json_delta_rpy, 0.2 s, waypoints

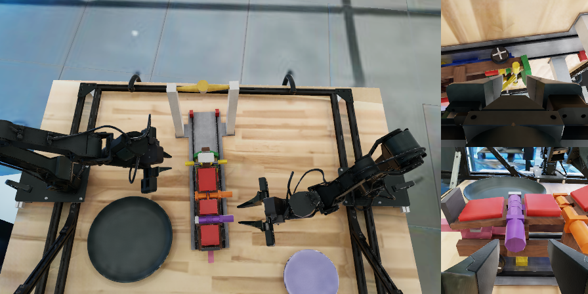R -106 -79 107, -7 96 -26, 100 8 1, 39. L 46 143 110, 16 -71 -69, 99 8 15, 31. Camera -307 -1 1037, 40 -1 -92, 1 -100 2

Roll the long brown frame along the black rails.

{"right": {"position": {"x": -4.8, "y": 3.0, "z": 0.6}, "rotation": {"roll": 0.0, "pitch": 0.3, "yaw": 0.0}}, "left": {"position": {"x": -1.2, "y": 2.7, "z": 0.3}, "rotation": {"roll": 0.3, "pitch": -0.1, "yaw": 0.2}}}
